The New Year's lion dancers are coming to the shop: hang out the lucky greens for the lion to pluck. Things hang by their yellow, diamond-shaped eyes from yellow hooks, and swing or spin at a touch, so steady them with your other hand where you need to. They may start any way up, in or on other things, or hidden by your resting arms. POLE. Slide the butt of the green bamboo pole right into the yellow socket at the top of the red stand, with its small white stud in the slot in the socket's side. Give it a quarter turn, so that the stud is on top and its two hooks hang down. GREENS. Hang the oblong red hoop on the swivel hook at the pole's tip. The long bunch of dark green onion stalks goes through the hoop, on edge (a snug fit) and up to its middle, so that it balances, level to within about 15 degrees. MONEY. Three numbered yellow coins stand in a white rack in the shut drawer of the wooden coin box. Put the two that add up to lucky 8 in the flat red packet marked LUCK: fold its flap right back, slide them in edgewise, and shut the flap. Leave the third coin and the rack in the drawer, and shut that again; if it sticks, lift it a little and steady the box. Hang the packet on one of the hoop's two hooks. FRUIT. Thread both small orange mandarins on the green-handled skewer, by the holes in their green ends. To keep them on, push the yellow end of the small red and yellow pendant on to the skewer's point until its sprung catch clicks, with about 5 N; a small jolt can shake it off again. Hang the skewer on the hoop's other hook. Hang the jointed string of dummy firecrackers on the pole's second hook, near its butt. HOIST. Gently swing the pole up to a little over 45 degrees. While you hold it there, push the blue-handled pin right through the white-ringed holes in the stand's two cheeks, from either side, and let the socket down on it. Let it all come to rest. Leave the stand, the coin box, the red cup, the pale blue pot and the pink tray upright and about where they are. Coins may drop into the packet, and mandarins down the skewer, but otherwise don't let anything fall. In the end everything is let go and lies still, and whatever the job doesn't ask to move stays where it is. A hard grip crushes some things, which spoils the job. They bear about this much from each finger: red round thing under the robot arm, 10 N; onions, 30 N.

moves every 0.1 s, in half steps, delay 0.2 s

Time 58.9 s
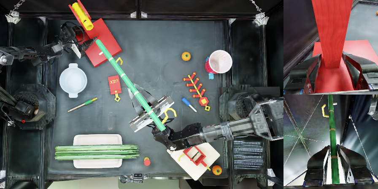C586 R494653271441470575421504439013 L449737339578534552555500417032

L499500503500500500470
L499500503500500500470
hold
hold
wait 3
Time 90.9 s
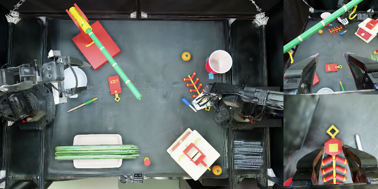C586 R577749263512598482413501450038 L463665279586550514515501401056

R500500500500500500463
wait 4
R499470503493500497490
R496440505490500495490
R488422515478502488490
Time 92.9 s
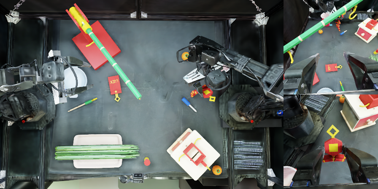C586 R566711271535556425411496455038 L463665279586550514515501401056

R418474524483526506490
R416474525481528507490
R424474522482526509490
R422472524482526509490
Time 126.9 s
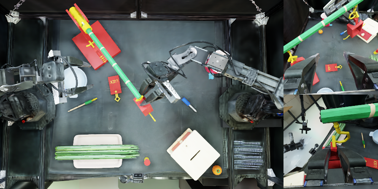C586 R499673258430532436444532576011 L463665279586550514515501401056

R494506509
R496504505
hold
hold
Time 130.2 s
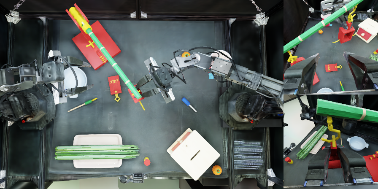C586 R495675265415532457455499589011 L463665279586550514515501401056

R505506492499526498490
R506504494497526499490
R506504494497526499490
R506506494498526497490
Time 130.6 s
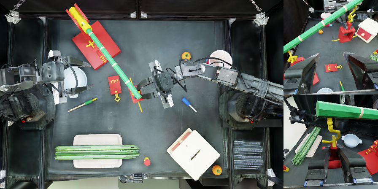C586 R495675265410532472470499595011 L463665279586550514515501401056

R506506494498526497490
R506506494501526497490
R507508496500526500490
R507508496501526502490
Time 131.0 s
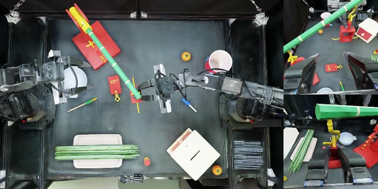C586 R494675266406532487487500599011 L463665279586550514515501401056

R507506496501526502490
R506506494500526500490
R507508496502526499490
R508508497501526497490
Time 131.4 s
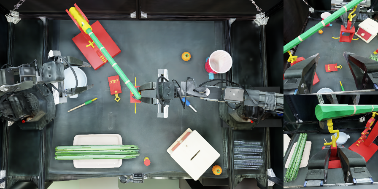C586 R494675266405531503504501600011 L463665279586550514515501401056

R508508497502526496490
R508508497501524494490
R505504497502524496490
R501502497502526499490
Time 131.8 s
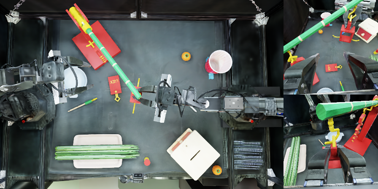C586 R495676266407532519520501598011 L463665279586550514515501401056

R499500498503526501490
R498502497503524501490
R498500497504514500490
R497500495504506500490
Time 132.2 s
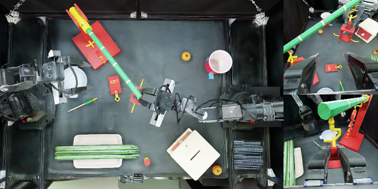C586 R496676267412533533536502593011 L463665279586550514515501401056

R497500495503502501524
R497500495503500501524
R498498494503498501517
R498498494
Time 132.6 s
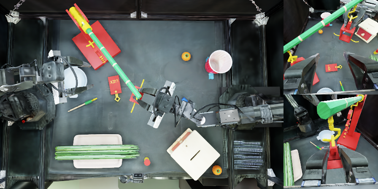C586 R496676267413534537539501592031 L463665279586550514515501401056

R497498495
R498498497
hold
hold
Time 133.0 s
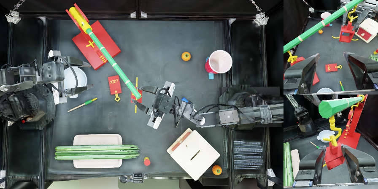C586 R495676266413533536538500592033 L463665279586550514515501401056

hold
hold
hold
hold
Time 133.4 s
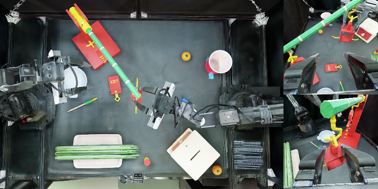C586 R495676266413533536538500592033 L463665279586550514515501401056

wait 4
R521492492 L507522488505512508507
R541484483 L514542474510524515507
R567486474500492500500 L516556469513532520500
R580500473501484497500 L516564469512532523500
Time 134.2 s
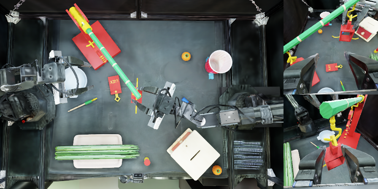C586 R498674265413532537539501592033 L465668278585552510509505401062

R560508483501488497500 L510548479508522516500
R556526483501476497500 L510546479508524516500
R560546483502464496500 L510554479509528518500
R564554485502456496500 L511562476511532521500
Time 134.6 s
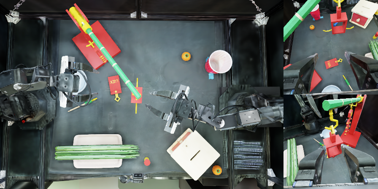C586 R508673261410532528530502595033 L467676274579561501492512401062

R559556488503456498500 L511564476512534523500
R553558483502456496500 L510564479512536523500
R551560479502456496500 L511562484514536522500
R548560479501454494500 L511554488513534520500
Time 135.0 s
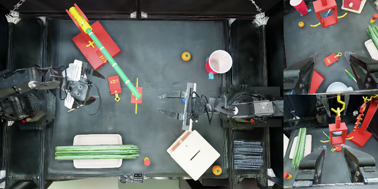C586 R518680258405531504504500600033 L469689270568572491469517407062

R544556479497456495500 L512552490513534520500
R542556480497456495500 L510552494515534519500
R542556476498454497500 L508552497515536519500
R537558476497456495500 L508552502515536519500
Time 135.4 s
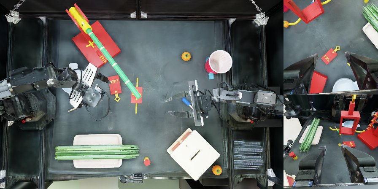C586 R526687254408532478476497597033 L471700269555582484447519417062

R537556476497456495500 L508552505516534521500
R534554476497456495500 L507552507516534521500
R533552474494456494500 L508552509516536521500
R529550474494456494500 L507550515515536519500
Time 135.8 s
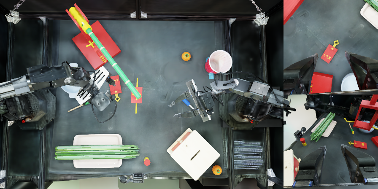C586 R531695251418534454450495586033 L472711270540590482428518433062

R527544476493456497500 L505550516515536519500
R522538479496456500500 L505550518515534519500
R519536478496456500500 L504552521516536521500
R517536478497456499500 L503550524516536521500
